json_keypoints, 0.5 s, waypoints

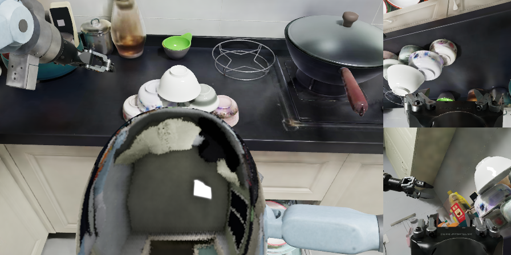R 446 45 92, 57 73 39, 78 -33 -53, 51. L 530 220 226, 68 -23 -70, 28 96 -5, 85. Camera -93 -10 631, 73 0 -69, 3 -100 2
{"right": {"points": [377.8, -42.0, 45.5, 417.8, 57.1, 110.8, 473.7, 33.7, 72.9]}, "left": {"points": [448.3, 247.7, 310.1, 544.3, 270.4, 223.8, 515.0, 169.3, 228.9]}}

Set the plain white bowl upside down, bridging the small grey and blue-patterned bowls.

{"done": true}
